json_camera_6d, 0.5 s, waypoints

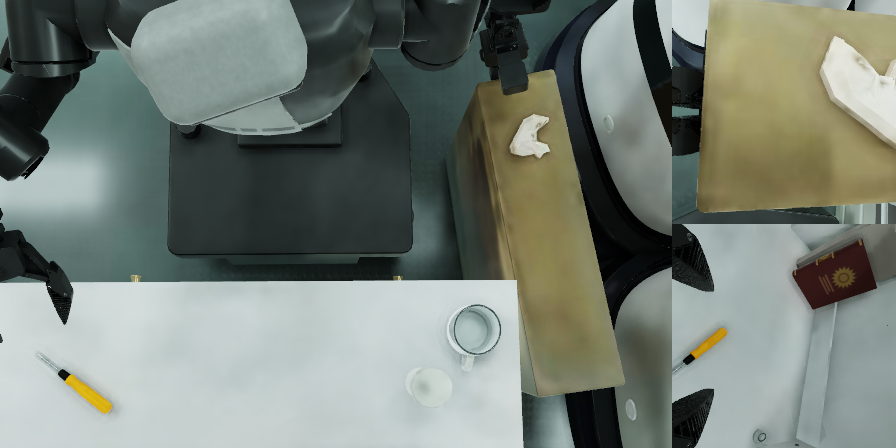R -444 166 1193, 22 85 47, -96 28 -4, 92. L 343 -283 1627, 23 36 90, -97 19 17, 2. Camera 1426, 0 -15 -99
{"right": {"position": [-0.444, 0.166, 1.193], "rotation": [0.166, 0.445, -0.880, -0.960, 0.276, -0.042], "gripper": 0.092}, "left": {"position": [0.343, -0.283, 1.627], "rotation": [0.113, 0.912, -0.394, -0.966, 0.194, 0.172], "gripper": 0.002}}

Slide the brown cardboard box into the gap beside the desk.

{"right": {"position": [-0.444, 0.166, 1.193], "rotation": [0.166, 0.445, -0.880, -0.960, 0.276, -0.042], "gripper": 0.092}, "left": {"position": [0.359, -0.234, 1.615], "rotation": [0.086, 0.885, -0.457, -0.968, 0.184, 0.174], "gripper": 0.002}}
